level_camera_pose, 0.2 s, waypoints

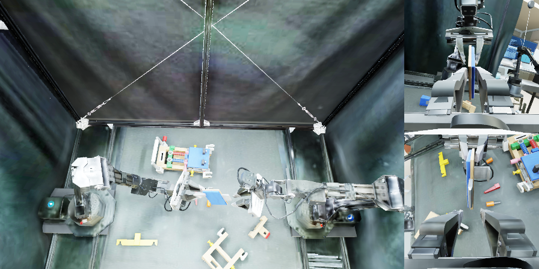R 150 1006 224, -73 69 0, 25 27 93, 25. L 35 1013 253, 94 -28 -21, -28 -25 -93, 11. Camera 1236, 3 90 44, 100 -3 0
R537751306427569500525527593025 L509753313594472479472475407011

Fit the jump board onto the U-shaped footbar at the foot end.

R538752307428570501526526593025 L503753312593479469467489406000
